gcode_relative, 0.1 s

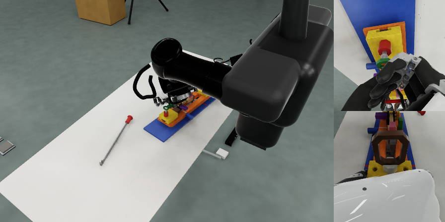R 353 -205 42, 9 85 -52, 99 -11 0, 74, tips -35 95 226, -26 185 201, -40 120 158, -60 125 150, -80 130 142. L 385 34 93, -14 -45 -88, 96 -29 0, 17, tips 36 129 220, 32 162 207, 41 123 159, 61 128 151, 82 134 144. Camera -118 796 841, 43 -62 -65, -82 -57 0

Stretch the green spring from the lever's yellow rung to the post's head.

T1 G91 G1 X0.0 Y0.0 Z0.0 A0.0 B0.0 C0.0 S28.2
T2 G91 G1 X0.0 Y0.0 Z-1.2 A-1.0 B-0.1 C-0.1 S0.0
